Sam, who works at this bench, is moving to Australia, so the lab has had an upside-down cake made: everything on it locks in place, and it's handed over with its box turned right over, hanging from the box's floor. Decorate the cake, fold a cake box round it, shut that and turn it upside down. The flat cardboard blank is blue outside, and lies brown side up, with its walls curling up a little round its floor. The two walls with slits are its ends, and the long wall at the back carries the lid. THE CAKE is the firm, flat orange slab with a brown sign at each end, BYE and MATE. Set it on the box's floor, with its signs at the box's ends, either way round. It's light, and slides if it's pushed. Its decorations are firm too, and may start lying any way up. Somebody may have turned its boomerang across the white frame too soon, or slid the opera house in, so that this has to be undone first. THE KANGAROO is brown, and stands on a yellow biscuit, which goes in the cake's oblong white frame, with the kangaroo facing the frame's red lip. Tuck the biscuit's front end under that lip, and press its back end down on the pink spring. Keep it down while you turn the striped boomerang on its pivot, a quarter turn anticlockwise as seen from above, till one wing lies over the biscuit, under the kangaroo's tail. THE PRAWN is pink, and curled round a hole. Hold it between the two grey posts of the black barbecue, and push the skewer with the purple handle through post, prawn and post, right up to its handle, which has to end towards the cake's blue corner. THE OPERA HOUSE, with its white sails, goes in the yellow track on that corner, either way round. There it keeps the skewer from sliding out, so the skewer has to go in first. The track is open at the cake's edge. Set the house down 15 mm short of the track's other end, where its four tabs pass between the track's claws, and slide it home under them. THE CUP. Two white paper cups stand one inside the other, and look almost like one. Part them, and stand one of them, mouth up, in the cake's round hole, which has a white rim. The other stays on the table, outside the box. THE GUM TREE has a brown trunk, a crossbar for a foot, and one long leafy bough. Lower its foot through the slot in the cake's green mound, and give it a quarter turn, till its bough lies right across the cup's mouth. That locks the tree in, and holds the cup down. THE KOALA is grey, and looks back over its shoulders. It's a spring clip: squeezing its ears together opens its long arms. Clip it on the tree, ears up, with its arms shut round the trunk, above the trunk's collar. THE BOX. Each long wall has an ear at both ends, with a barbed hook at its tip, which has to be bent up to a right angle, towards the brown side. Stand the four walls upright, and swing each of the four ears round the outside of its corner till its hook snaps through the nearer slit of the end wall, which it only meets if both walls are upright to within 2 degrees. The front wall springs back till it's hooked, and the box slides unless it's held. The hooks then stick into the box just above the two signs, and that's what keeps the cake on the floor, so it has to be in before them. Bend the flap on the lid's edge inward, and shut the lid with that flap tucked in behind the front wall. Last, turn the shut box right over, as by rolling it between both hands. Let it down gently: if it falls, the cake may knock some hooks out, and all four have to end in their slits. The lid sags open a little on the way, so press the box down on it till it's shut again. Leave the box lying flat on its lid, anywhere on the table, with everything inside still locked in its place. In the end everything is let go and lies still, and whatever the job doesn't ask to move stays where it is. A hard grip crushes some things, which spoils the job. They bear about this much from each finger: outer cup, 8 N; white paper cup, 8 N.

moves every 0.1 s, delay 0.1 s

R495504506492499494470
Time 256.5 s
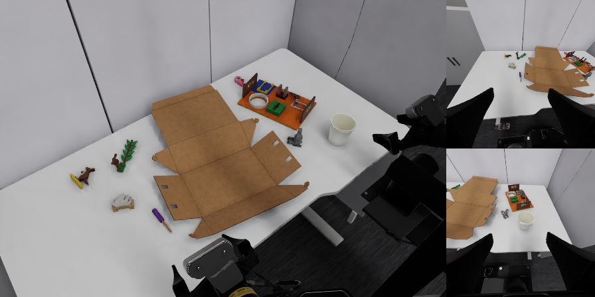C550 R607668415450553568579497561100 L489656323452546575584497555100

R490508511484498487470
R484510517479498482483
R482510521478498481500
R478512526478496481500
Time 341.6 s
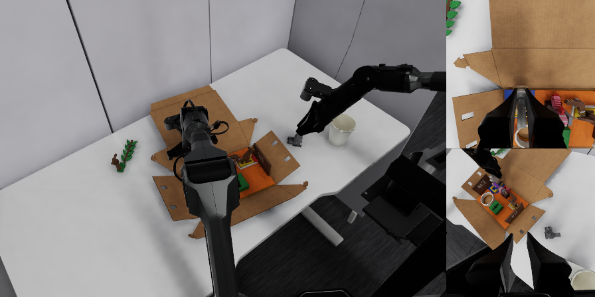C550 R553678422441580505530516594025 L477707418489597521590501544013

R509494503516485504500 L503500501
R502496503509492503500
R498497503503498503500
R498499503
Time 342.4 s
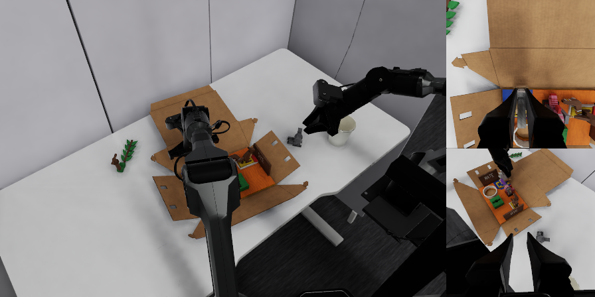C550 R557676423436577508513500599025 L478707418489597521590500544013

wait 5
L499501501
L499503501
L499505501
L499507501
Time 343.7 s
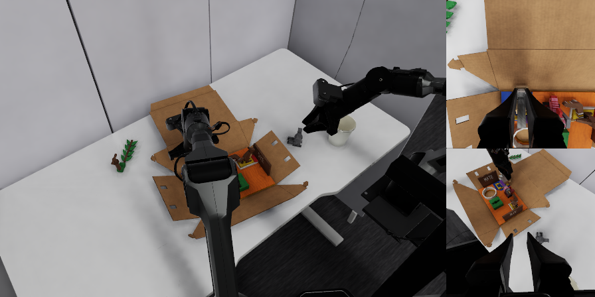C550 R556676423436576508513500599025 L478708419489597522590500544013

L500507498
L500507498
L499507498
L500507498
L500507498
L500506498
L500505498
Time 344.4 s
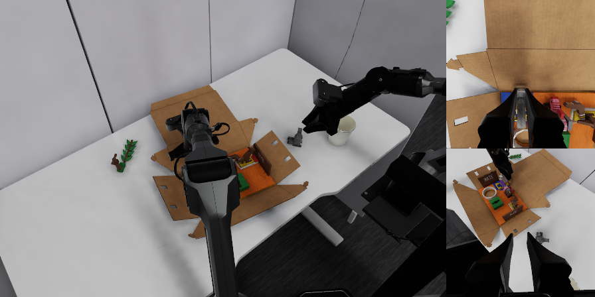C550 R556676423436576508513500599025 L478709419489597522590500544013

L500503498
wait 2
L500500498
L500501498
L500502497
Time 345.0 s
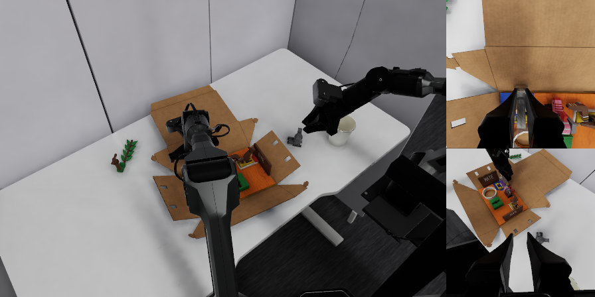C550 R556676423436576508513500599025 L478710419489597522590500545013

L500503496
L501504494
L502504492
L503504490497500500490
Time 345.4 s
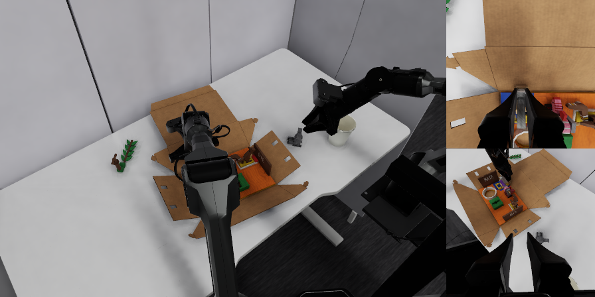C550 R556676423436576508513500599025 L478710419489597523590499544013

L504505489497500499490
L505505488496500499490
L505504488497500499490
L505504488
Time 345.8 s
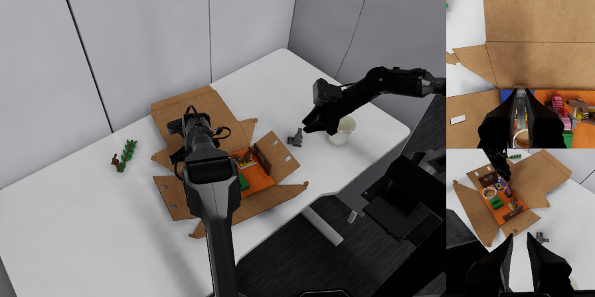C550 R556676423436576508513500599025 L478710417489597523590499545013

L506503487
L505503490
L504503492
L503503494
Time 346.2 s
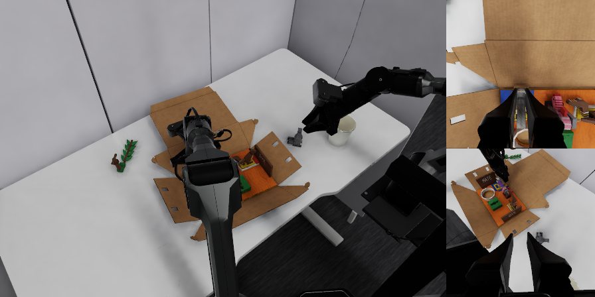C550 R556676423436576508513500599025 L479710415490597523589499545013

L503503494
L503503495
L503503495
L503503495
L502503496
L502502497
L501502498
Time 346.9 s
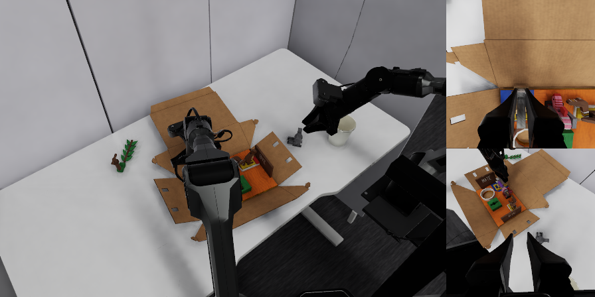C550 R556676423436576508513500599025 L479710415490597523589499545013

L501502498
L500500499499499500490
L499499500500498501490
L500499498
L501499497
L501499497
L501499498
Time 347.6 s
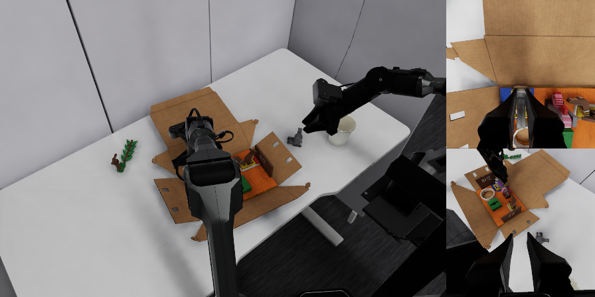C550 R556676423436576508513500599025 L480710413489597522589500546013

L500499498
L500499498
L500499498
L500499498
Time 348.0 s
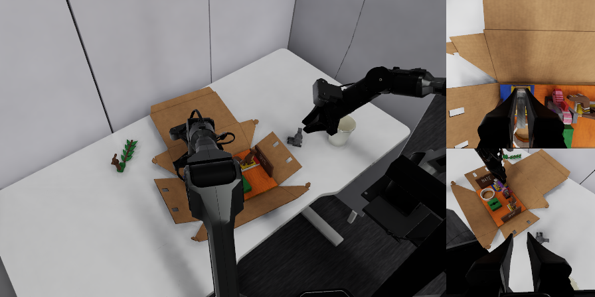C550 R556676423436576508513500599025 L481710412489597521589500546013

hold
hold
L499498501
L498499501
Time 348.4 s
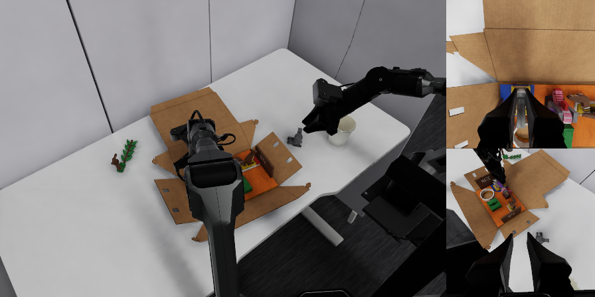C550 R556676423436576508513500599025 L481710411489597522589500546013

L498499501
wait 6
L499500500
L500500500
L500500500500500500514
L500500500500500500512
L500500500500500500509
L500497503
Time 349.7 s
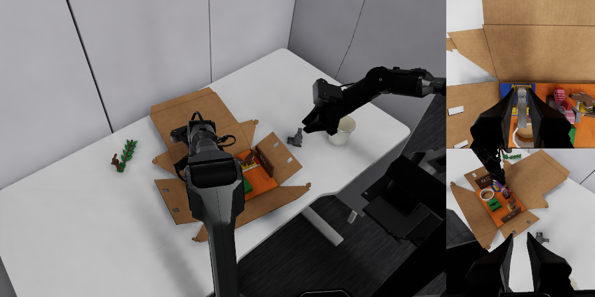C550 R556676423436576508513500599025 L481711410489597521589500546023

L500497503
L500497503
L500497503
L500498503
L501483499
L503469495
L505456493
L506450493
L505463497
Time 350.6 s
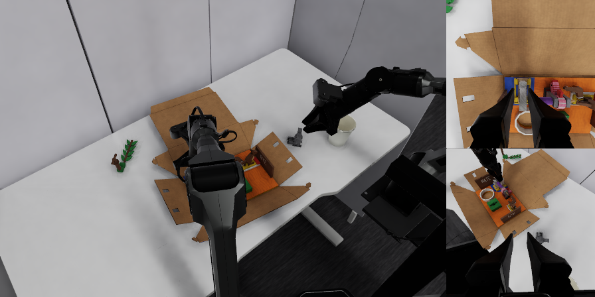C550 R556676423436576508513500599025 L482703408489597519589501547023

L503479500
L502490502
L501494502
L501494503
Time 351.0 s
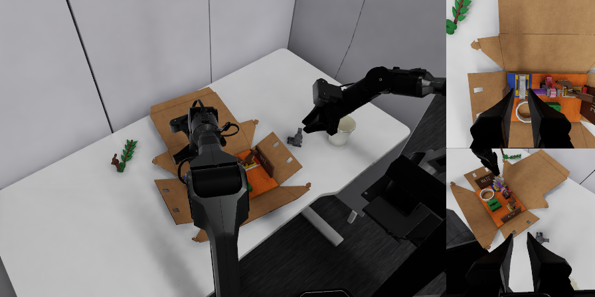C550 R556676423436576508513500599025 L483698407489597520589501547023

L501494503
L501494503
L501495502
L501497502
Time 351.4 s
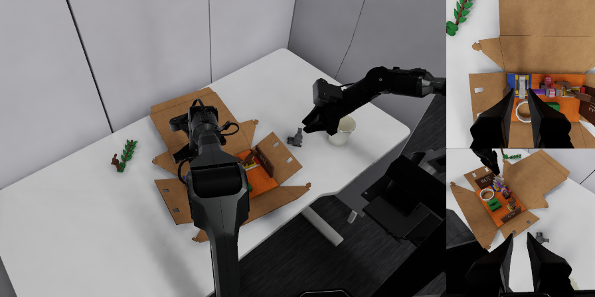C550 R556676423436576508513500599025 L483696407488597521589501547023

hold
hold
hold
hold
R513503507498509497540
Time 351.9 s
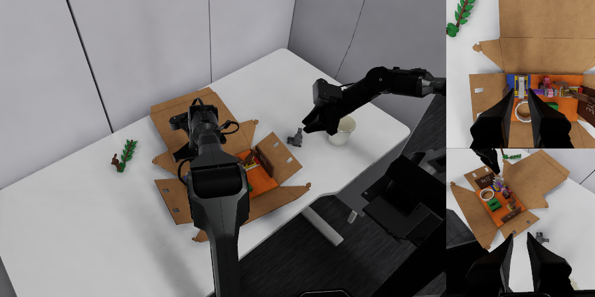C550 R556676423436576508513500599025 L483696408489597522588500547023

R525505514496518494540
R535507519495525492540
R541508520495527491538
R543509520494527490525
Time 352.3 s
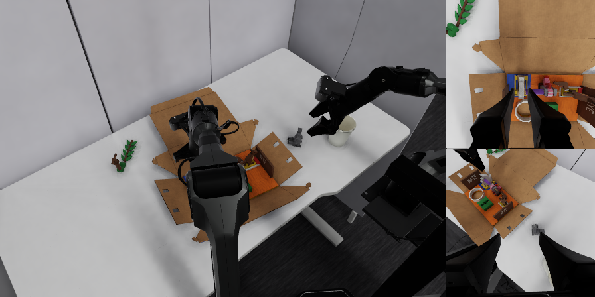C550 R563677428442580516531503595080 L483696408489597522588500547023

R543510520494527490509
R543509520494528490500
R543508520495528491500
R543506520495528491500
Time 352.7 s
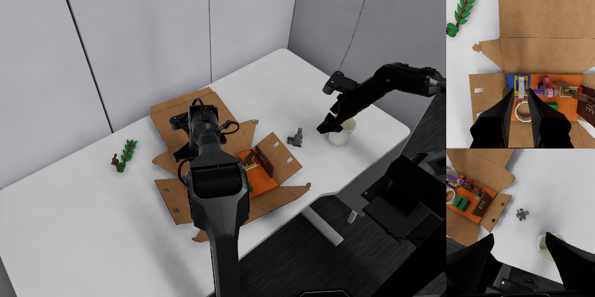C550 R575681435458587525559505581096 L483696408489597522588500547023

R542505521496527491500
R541505521495527491500
R542507521495527490500
R530506514496519493500
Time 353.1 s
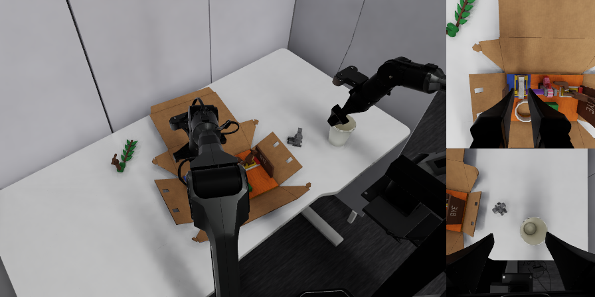C550 R588682441474592531581503559096 L483696408489597521588500547023

R517504507498510495500
R508501502499503497500
R505501501
R504501500
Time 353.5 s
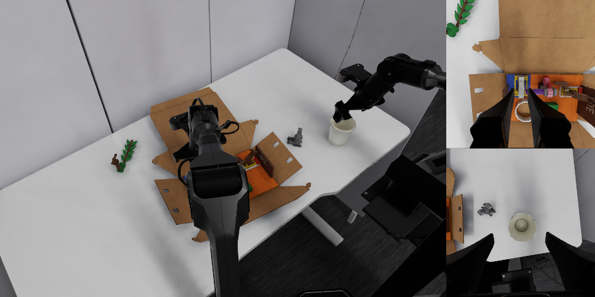C550 R593683444482593531587501549096 L483696408489597521588500547023

R504501500
R503501500
R502500500
hold
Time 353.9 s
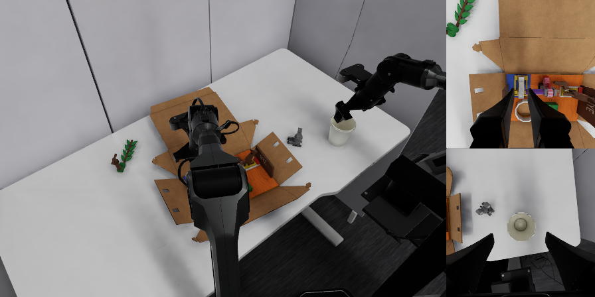C550 R593683444483594531587500549096 L483696408489597521588500547023

hold
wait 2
R499509504500501501491
R498517507500501500491
R498518508501500500495
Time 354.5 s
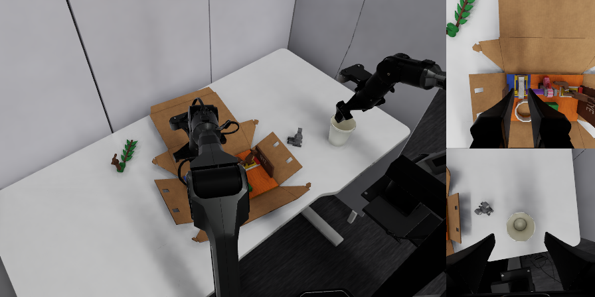C550 R594684444484594530588500548090 L483696408489597521588500547023

R497518507
R497516506
R497514505
R498510503
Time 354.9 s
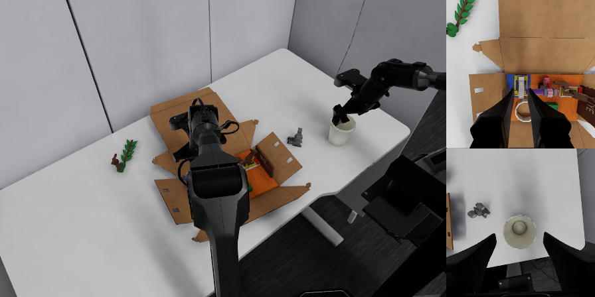C550 R593690447484594530588499548088 L483696408489597521588500547023

R498509503
R498509503
R498510503
R498510503
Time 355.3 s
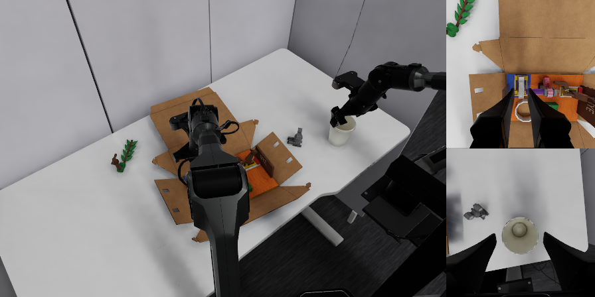C550 R592692447484594531588499548088 L483696408489597521588500547023

R499510502
R499507501
R499504501
R500502500
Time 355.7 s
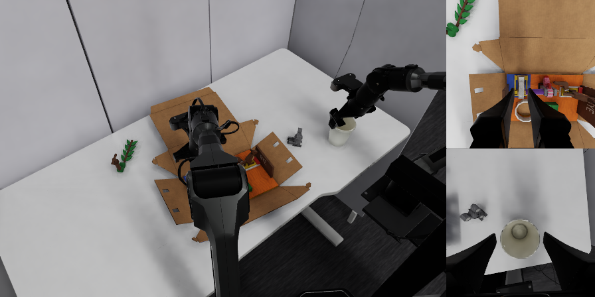C550 R592695448484594531588499548088 L483696408489597521588500547023

hold
hold
hold
hold
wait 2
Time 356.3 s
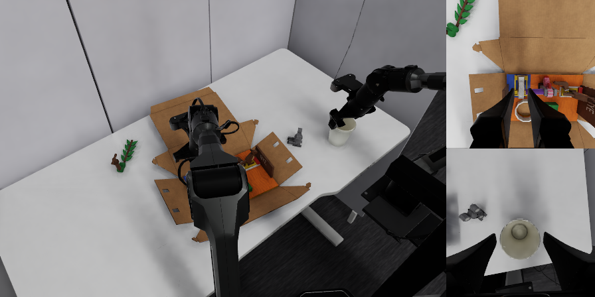C550 R592695448484594531588499548088 L483696408489597521588500547023

hold
R500500500500500501495
R500500500500500501495
R499499500500500501495
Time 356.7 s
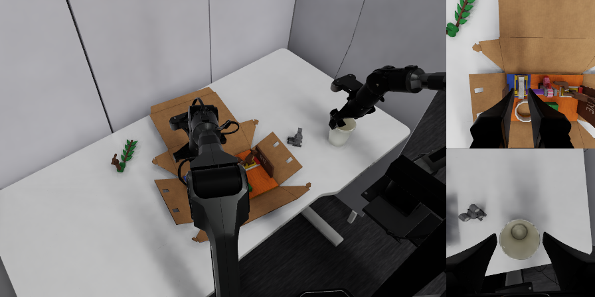C550 R592695448484594531588499548085 L483696408489597521588500547023

hold
hold
hold
hold
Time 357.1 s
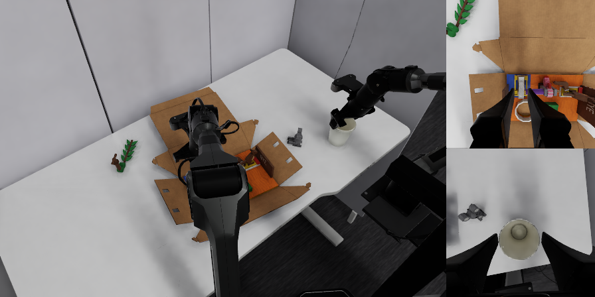C550 R592695448484594531588499548081 L483696408489597521588500547023

hold
R500499500500500500495
R500500500500500500495
R500499500500500500495
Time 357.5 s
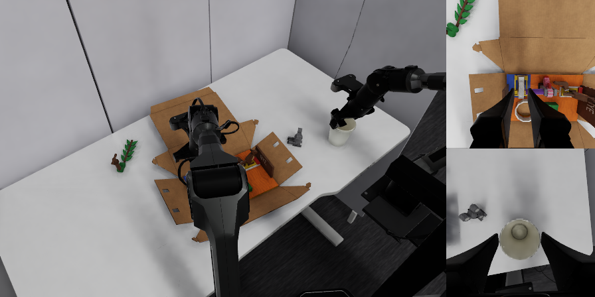C550 R592695448483594531588500548078 L483696408489597521588500547023

R500499500
hold
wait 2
R500500500500500500495
R500500500500500500495
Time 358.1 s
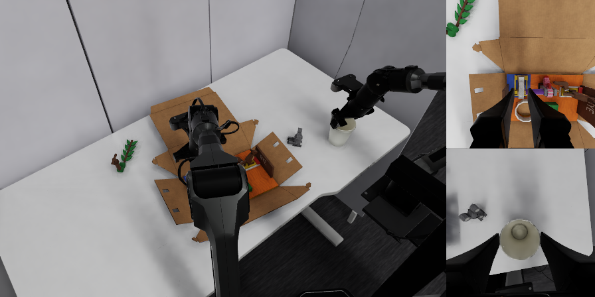C550 R592695448483594531588500548075 L483696408489597521588500547023

R500500500500500500495
R500500500500500500509
hold
hold
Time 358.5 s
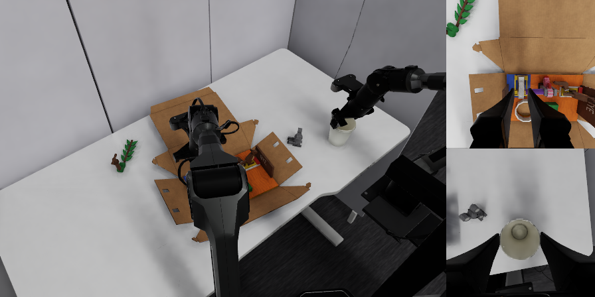C550 R592695448483594531588500548075 L483696408489597521588500547023

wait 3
R500496500
R500492500
R500486500
R500481500
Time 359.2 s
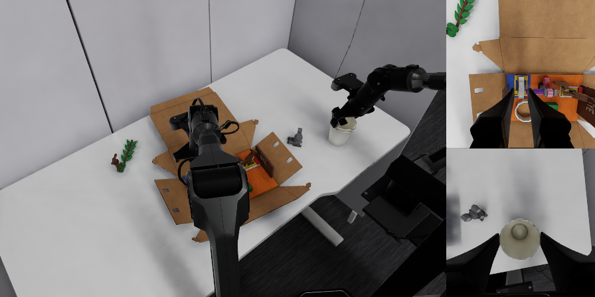C550 R592694448483594531588500548075 L483696408489597521588500547023

R501477499
R501474499
R501472499
R501471499
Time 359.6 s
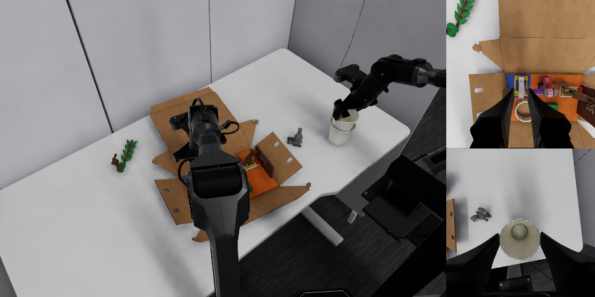C550 R592686449483593532588500548075 L483696408489597521588500547023

R501466498
R502461498
R502473498
R501487498
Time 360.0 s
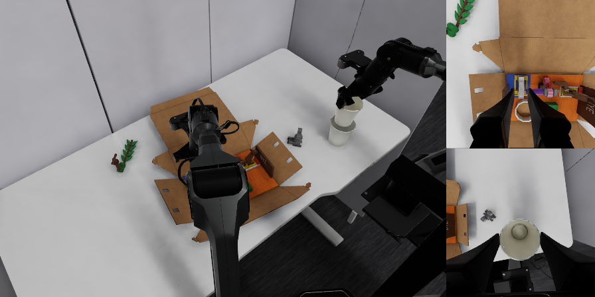C550 R592674449483593532588500548075 L483696408489597521588500547023

R501498498
hold
hold
hold
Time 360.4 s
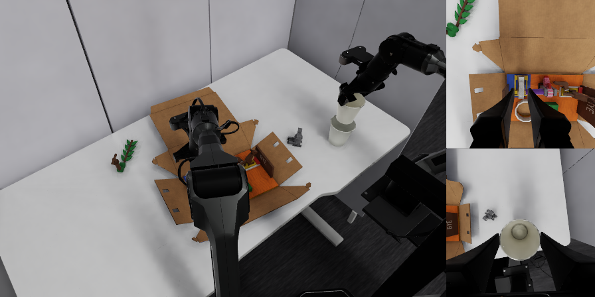C550 R592672448483594531588500548075 L483696408489597521588500547023

hold
R480500488500494499500 L497493481505507501500
R460500477500488500500 L493486461510514502500
R446500468500485500500 L490480448515519503500
R443501467500484499500 L486477445518520503500
R442503467500483499500 L486476446518520504500
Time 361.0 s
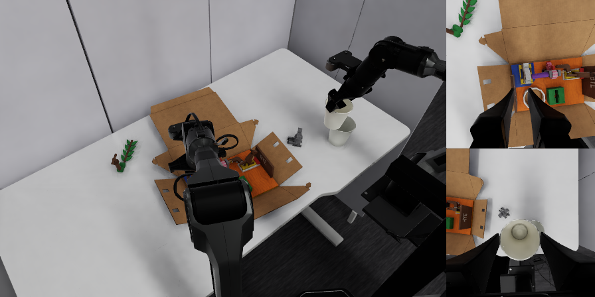C550 R579671440478593528580501560075 L482692395492595532595497532023

R442504467500483498500 L487477445518520504500
R442504467500483498500 L488477445518520504500
R441503468501483499500 L489477444517521504500
R441505467501483499500 L490477444517521505500
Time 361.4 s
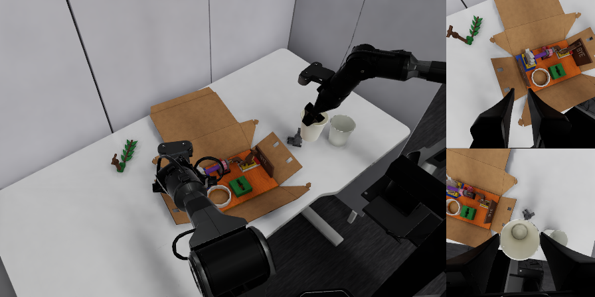C550 R560671428473594522566501575075 L478684377499586550599495509023

R441507467501483500500 L493478443516522504500
R440510468502483500500 L498486461511516502500
R439512468502482500500 L504494481506510501500
R438514468502482500500 L506500494502503499500
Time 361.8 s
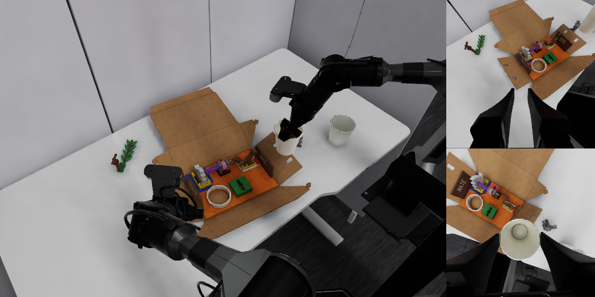C550 R538673415469594516548501588075 L474676361508577563599501487023

R439516468502482501500 L504502496
R439517466501481501500 L502502497
R439518465501481501500 L502502497
R439518464501481500500 L502502498
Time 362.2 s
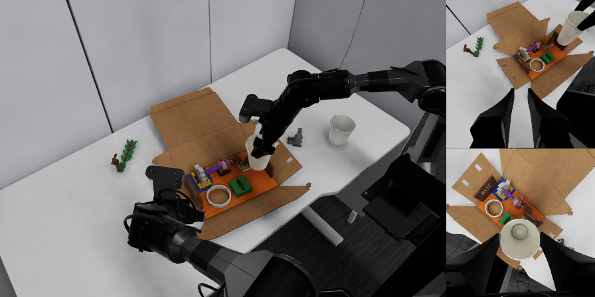C550 R521677406467594512531500595075 L474676361508577563599501486023

R440518464500481500500 L501501499
R447519467500483500500
R454521470500485499500
R471524479500490499500
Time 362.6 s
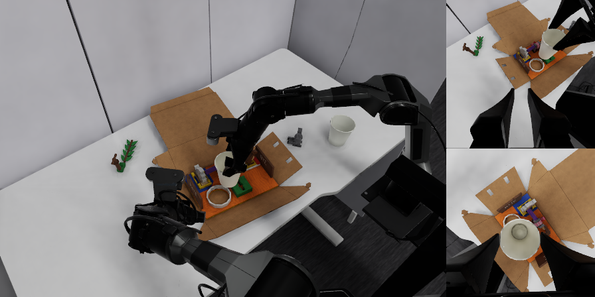C550 R501682395463593505512500599075 L475677360508577564599500487023

R485526488500494499500
R495520494500497499500
R496512497
R498508498
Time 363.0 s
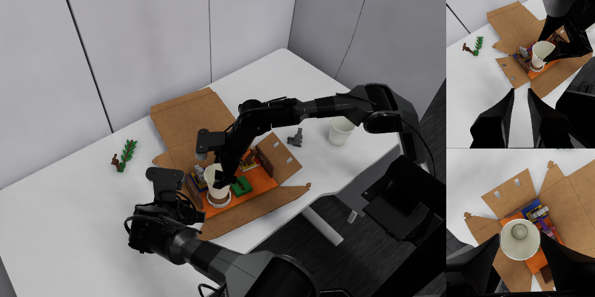C550 R496688391464593502505500600075 L475677360508577564599500487023

R499507498
R499506498
R499507498
R499506499
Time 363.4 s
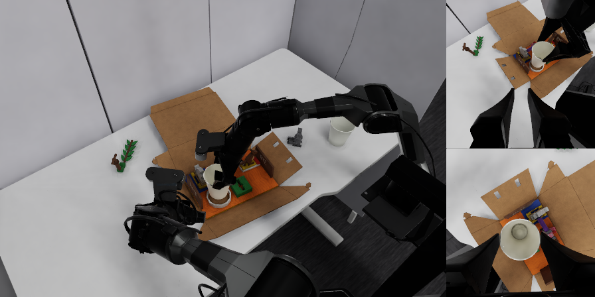C550 R496688391464593502505500600075 L475677360508577564599500487023

R500504500
hold
hold
hold
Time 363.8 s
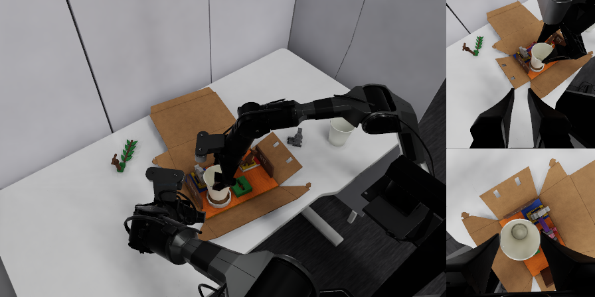C550 R496689391464593502505500600075 L475677360508577564599500487023

hold
R500503499
R500506499
R500509499
R499510499
R499508499
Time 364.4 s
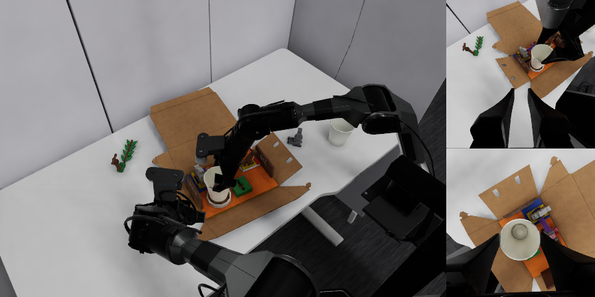C550 R496691391464593502505500600075 L475677360508577564599500487023

R500507499
R500507499
R500506499
R499507499
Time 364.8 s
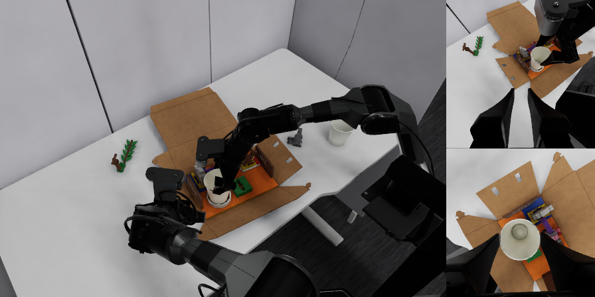C550 R496694391464593502504500600075 L475677360508577564599500487023

R500508499
R500507500
R500504500
hold
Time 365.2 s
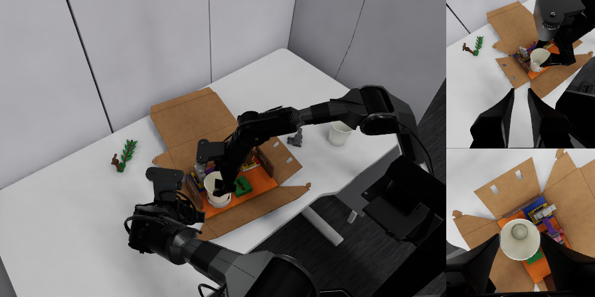C550 R496696391464593502504500600075 L475677360508577564599500487023

hold
hold
R500500500500500499520
R500500500500500499520
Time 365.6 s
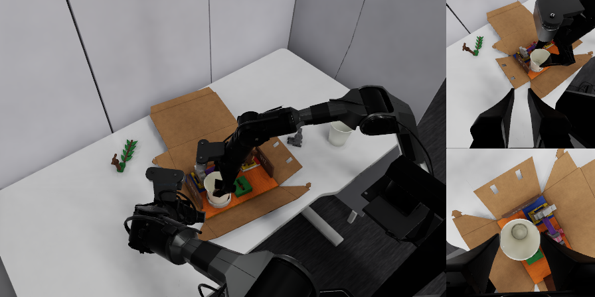C550 R496696391464593502504500600079 L475677360508577564599500487023

R500500500500500500511
hold
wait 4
R500484500
R501469500
